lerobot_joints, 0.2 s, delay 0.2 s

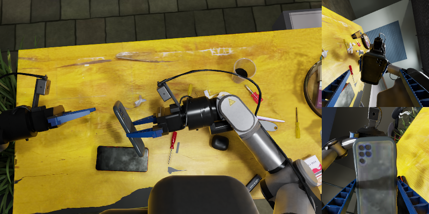R joints -34 -30 31 -95 65 -62 73, 290 108 165, -20 97 -11, 52 1 -86, 81. L joints -35 86 -66 -82 16 -78 -28, 332 228 204, 22 -97 -1, -32 -8 95, 100. Camera 137 26 1005, 25 0 -97, 0 -100 0
{"right_j1.pos": -34.1, "right_j2.pos": -30.4, "right_j3.pos": 31.1, "right_j4.pos": -94.8, "right_j5.pos": 65.3, "right_j6.pos": -62.3, "right_j7.pos": 73.3, "right_grip.pos": 80, "left_j1.pos": -35.1, "left_j2.pos": 86.0, "left_j3.pos": -65.8, "left_j4.pos": -82.2, "left_j5.pos": 15.6, "left_j6.pos": -78.3, "left_j7.pos": -28.0, "left_grip.pos": 99}

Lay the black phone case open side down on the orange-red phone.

{"right_j1.pos": -49.0, "right_j2.pos": -30.6, "right_j3.pos": 38.1, "right_j4.pos": -93.2, "right_j5.pos": 74.6, "right_j6.pos": -70.4, "right_j7.pos": 70.8, "right_grip.pos": 40, "left_j1.pos": -32.9, "left_j2.pos": 84.3, "left_j3.pos": -60.0, "left_j4.pos": -78.2, "left_j5.pos": 12.6, "left_j6.pos": -80.3, "left_j7.pos": -31.7, "left_grip.pos": 100}
